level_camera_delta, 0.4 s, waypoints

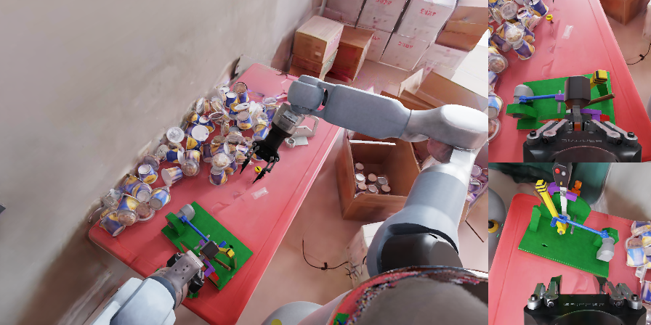R 12 705 477, -52 77 -38, -82 -32 48, 47. L -115 714 225, 14 84 53, 70 29 -65, 10. Camera 906, 0 80 60, 100 0 0

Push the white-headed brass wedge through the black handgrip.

R500500500500500500501 L500500500500500500510
